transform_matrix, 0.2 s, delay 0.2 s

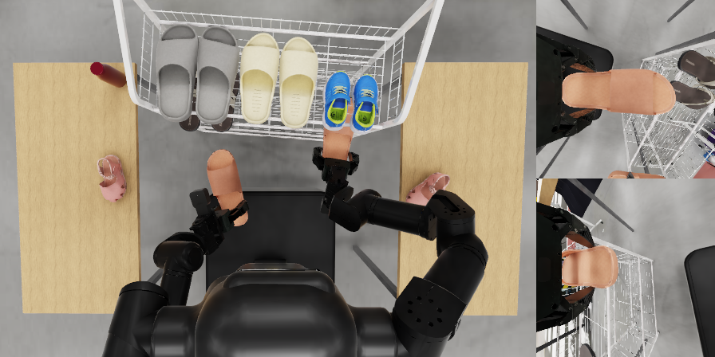R 326 -211 -168, 52 -13 -84, 16 99 -6, 86. L 137 135 -166, 28 -23 -93, 24 -92 30, 82. Camera 301 7 1109, -6 1 -100, 1 -100 -1
right matrix: -0.839 0.161 0.519 0.326 0.108 0.985 -0.133 -0.211 -0.533 -0.056 -0.844 -0.168; gripper: 0.086
left matrix: 0.931 0.236 0.279 0.137 0.304 -0.924 -0.230 0.135 0.204 0.299 -0.932 -0.166; gripper: 0.082

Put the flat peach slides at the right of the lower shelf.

right matrix: -0.848 0.154 0.507 0.381 0.114 0.987 -0.111 -0.222 -0.517 -0.036 -0.855 -0.198; gripper: 0.070
left matrix: 0.922 0.282 0.265 0.169 0.346 -0.907 -0.238 0.084 0.174 0.311 -0.934 -0.181; gripper: 0.070
